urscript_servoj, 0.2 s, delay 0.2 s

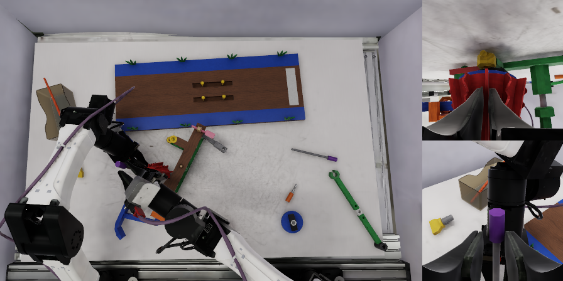R joints 57 111 72 39 3 -4, 324 185 222, 57 82 2, 82 -57 7, 21. L joints -4 131 103 -78 26 -48, 343 183 51, -29 -42 -86, 75 -66 7, 3. Camera 310 -6 841, 13 -1 -99, 0 -100 1
servoj([0.9988, 1.9411, 1.2600, 0.6839, 0.0473, -0.0613]) # right
rq_move(193) # right
servoj([-0.0712, 2.2921, 1.7944, -1.3649, 0.4562, -0.8372]) # left
rq_move(247) # left

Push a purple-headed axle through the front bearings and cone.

rq_move(194) # right
servoj([-0.0619, 2.2939, 1.7979, -1.3713, 0.4517, -0.8324]) # left
rq_move(255) # left
